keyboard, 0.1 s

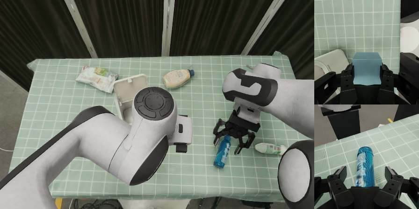R 258 818 167, -30 70 -65, -91 0 42, 72. L -6 665 145, 0 100 0, -7 0 -100, 42. Camera 874, 0 92 39, 100 1 0

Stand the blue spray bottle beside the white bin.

R> a1 f3 s3 L> a12 r6 w23 e5 x40
